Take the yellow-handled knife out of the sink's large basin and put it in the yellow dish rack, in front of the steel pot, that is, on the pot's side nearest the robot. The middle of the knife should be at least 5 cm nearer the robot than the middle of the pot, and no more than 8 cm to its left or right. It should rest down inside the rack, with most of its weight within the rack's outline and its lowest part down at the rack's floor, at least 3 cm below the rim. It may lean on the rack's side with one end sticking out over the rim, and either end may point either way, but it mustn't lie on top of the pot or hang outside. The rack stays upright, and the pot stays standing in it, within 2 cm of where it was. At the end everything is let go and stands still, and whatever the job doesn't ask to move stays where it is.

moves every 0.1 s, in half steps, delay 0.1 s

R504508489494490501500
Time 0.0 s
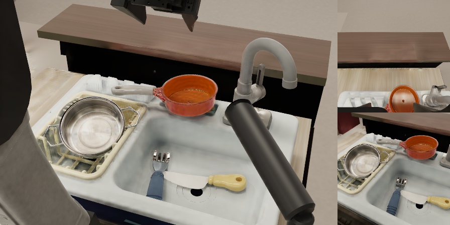C536 R499573403530565570593497464073

R509516475487478502500
R515534452475458502495
R516550432463440502495
R513568413452422497493
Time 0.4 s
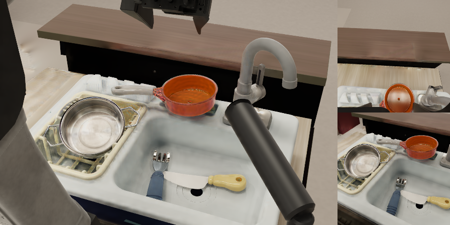C536 R502574400524568570596495472068

R511582402444408496500
R508590396441398491493
R509590392441394487500
R515586395447394480494
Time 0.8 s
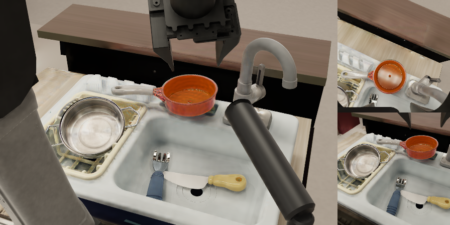C536 R509584386504583556599487511060

R523584394452394475500
R530588402458402474495
R537592407458408472500
R539580428468422474500
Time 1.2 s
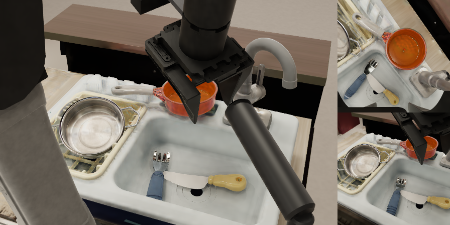C536 R515595371494592538581482556053

R542568445474432475500
R539552466483448479500
R536542480489462482500
R524530490492474488500
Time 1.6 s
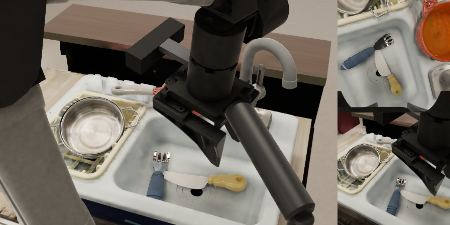C536 R521604363495596526558482579051

R514522490493484493500
R506518491494492499500
R500520488494496501500
R498520487493498503500
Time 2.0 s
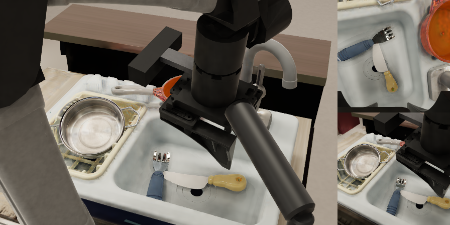C536 R524605363498596526551478583051

R496520487493498503500
R496518487493500503500
R497512491
R499506496
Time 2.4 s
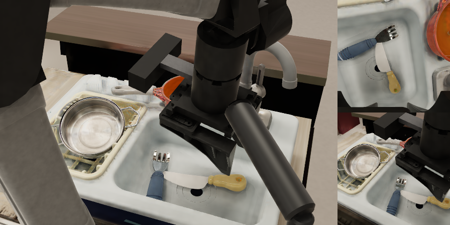C536 R524607362497597524550481584051

hold
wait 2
R495512507503492507500
R492524513508486514500
R488544522511480520500
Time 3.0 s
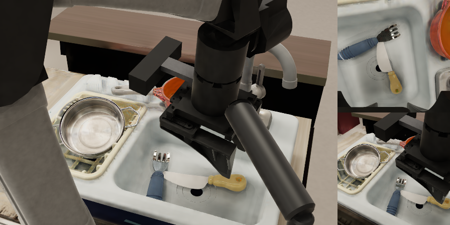C536 R524608362496597523550482585051

R483556529514476525500
R480556533513480519500
R482550531512486510500
R487536528511492504500
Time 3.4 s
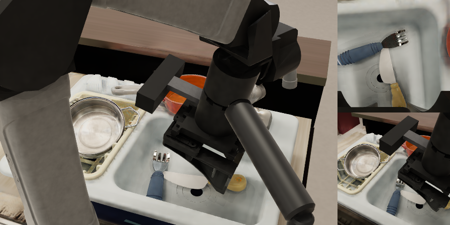C536 R521619363482596524544486589051

R491526527510496502500
R495514526508496499495
R495506519506498499495
R495504517506498499483
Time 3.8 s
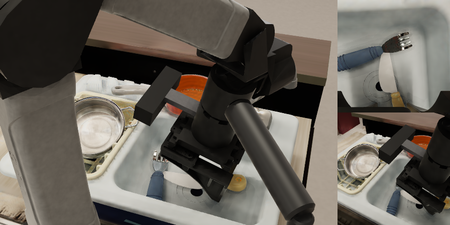C536 R520622364482595524543486589047

R496502522510498500490
R498502524510496500493
R504500537517496497506
R501500531513496498500
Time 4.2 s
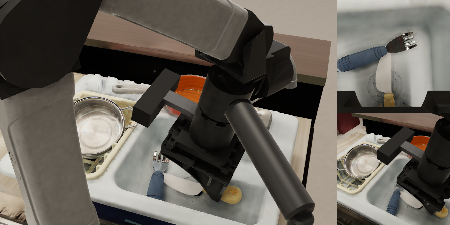C536 R520622362482596522544488589035

R501500531514496499500
R501500531514496499500
R501500531514496499500
R501500531513496498500
R501500531514496499500
R501500531514496499500
R501500531514496499500
R501500531514496499500
R501500531513496498500
R501500531514496499500
R498500514506498499500
R496498497500500500500
R488498498503504507500
R480498498506506511500
R478500500506506511500
R478502500506504509500
R477502502505502509500
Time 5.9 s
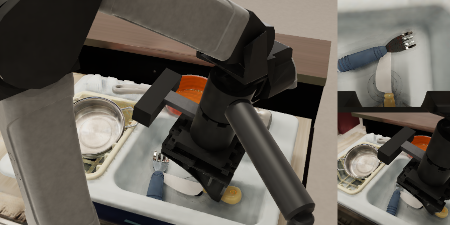C536 R520622362481595523545487588034

R477502502505502509500
R477502502502502511500
R478502500502502511500
R477502502502502511500
R478502500502502511500
R480502500502502511500
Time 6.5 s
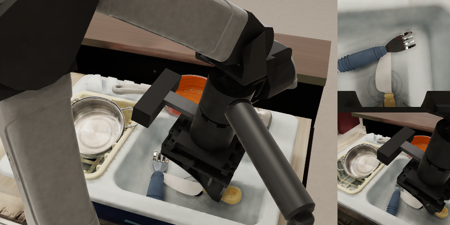C536 R520622362482595524545486588034

R480502498502502511500
R480502500501502508500
R482502501501500508500
R484502499501500506500
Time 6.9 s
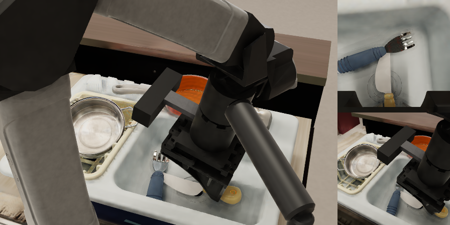C536 R519622362481595526547486587034

R488502500
R488502500
R490502498
R490502498
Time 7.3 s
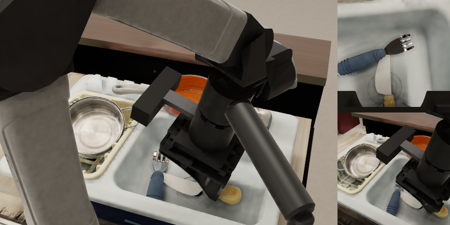C536 R519622363480594527547485587034

R490502498
R490502498
R490502498
R494502497
R503502494
R509500494494500497500
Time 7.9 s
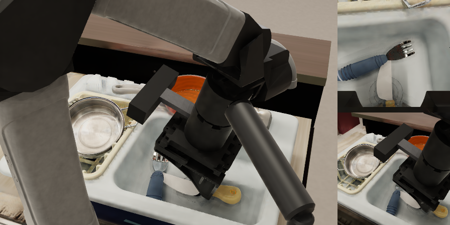C536 R516622363477593528547486587034

R512500492495500495500
R512500492495500495500
R511500494495500495467
R511500494495500495467
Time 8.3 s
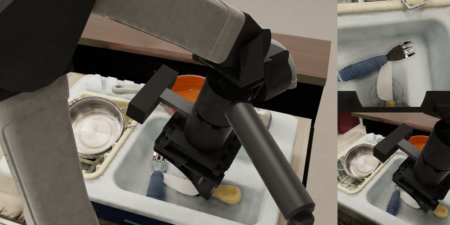C536 R515622363476593527547487587027

R518498501499500492481
R520498504501500492486
R519498505501500492486
R519498505501500492486
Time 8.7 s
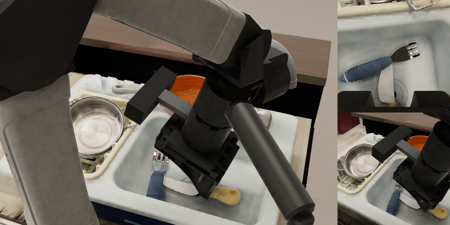C536 R514622362474593525548489587015

R528496501500500490490
R539494497500500490490
R546488494500498488490
R552484491500498486490
R540448491499498486490
R529412495499498486490
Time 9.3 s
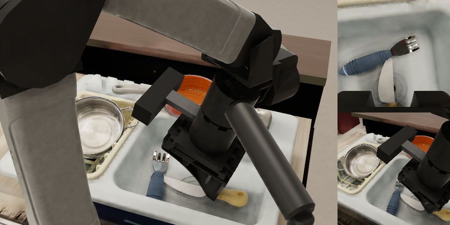C536 R518622360476594523548491587015

R484372501494494489490
R441350500490494488490
R382368499480494486490
R347396493473498483490
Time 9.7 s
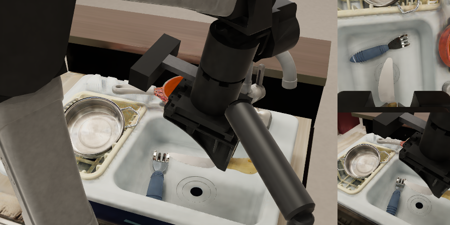C536 R518605362484597518542490590015

R334442487469506480490
R344468484468514476490
R375486486476522473490
R399496488483526473490
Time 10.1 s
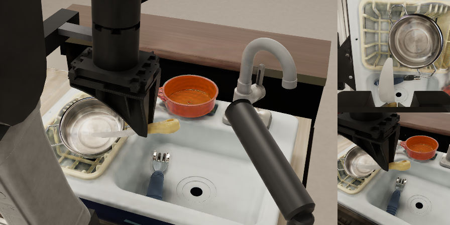C536 R490596364493600501530501595015

R431500490488528478490
R450502493493526482490
R474496495500522490490
R488492498505516495490
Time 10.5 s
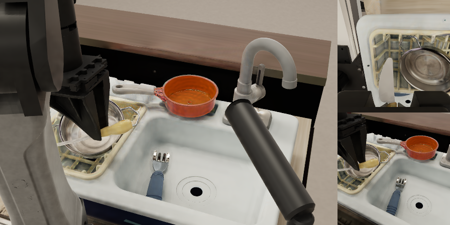C536 R478597363505599491535506593015

R496488501506512499490
R496490501506506501490
R495490503506504503490
R493490503506502503490
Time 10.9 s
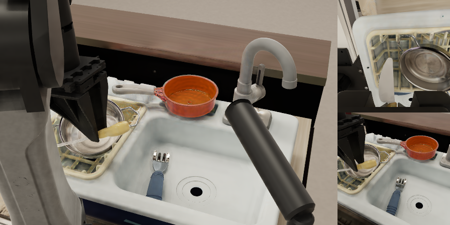C536 R478597362507599491541505591015

R493490505506502503490
R495492503506500503490
R496494501
R496498499
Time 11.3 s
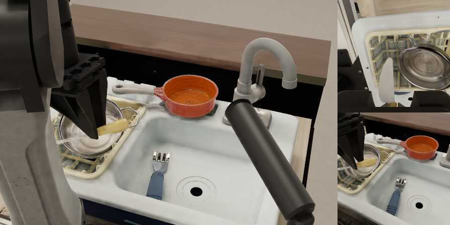C536 R478596363507599492542504591015

hold
hold
hold
hold
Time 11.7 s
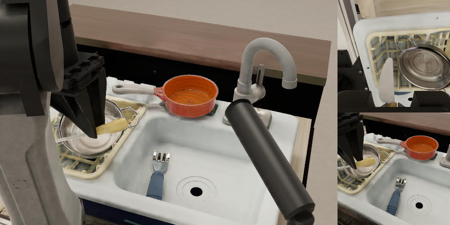C536 R477595363506600493542503591015

hold
hold
R500518500495500493490
R498536500492502486490
R498556498487504479490
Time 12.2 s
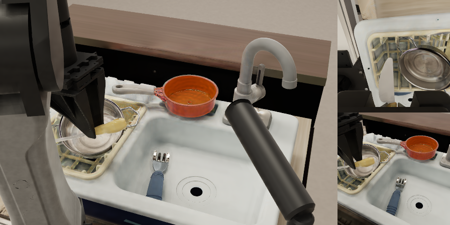C536 R476596363507600493541503591015

R500570498486506473490
R501566504490508478490
R498556510497506483490
R502536511502506488490
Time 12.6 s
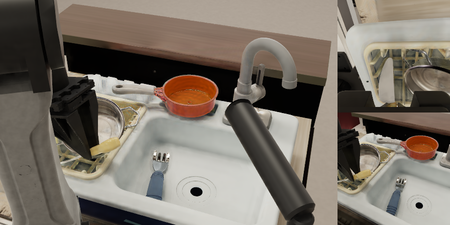C536 R475604361515598485541507591015

R505522509504504491490
R508514503501504492490
R508512501499504494490
R508512499497502493490
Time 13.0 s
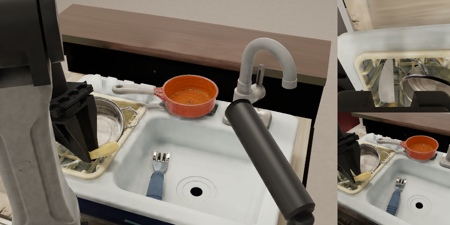C536 R474606363517598487543505590015

R509512497497502493490
R507510497
R504506499
hold
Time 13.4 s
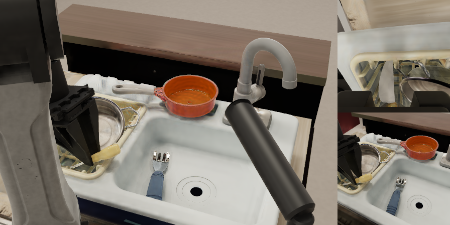C536 R475608362519597486544505590015

hold
hold
R502500500500500500514
R502500500500500500514
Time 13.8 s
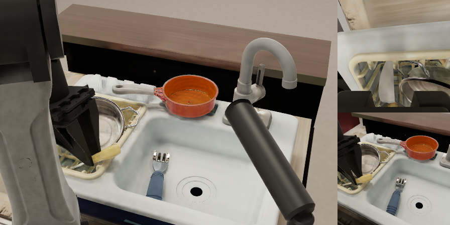C536 R475608362519597486544504590015

R502500500500498500513
hold
hold
hold
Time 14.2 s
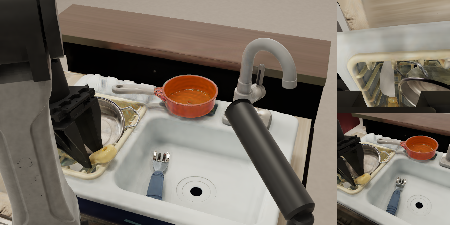C536 R475608363520597486544504590027

hold
hold
R500474500501500504500
R500448500503500507500
R503426507510500522513
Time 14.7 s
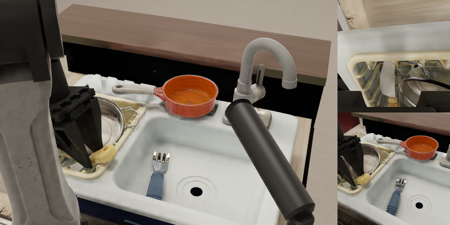C536 R476607363520597486543505590027

R504410511518502538513
R505422505517500540511
R500442498512496537500
R491470492504492525500
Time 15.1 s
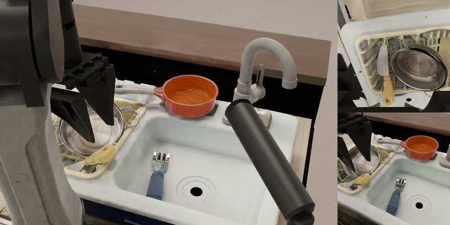C536 R478596365507600495546501589043

R487484494501494516500
R486486498500496510500
R490486500503498509500
R492486501503498507500
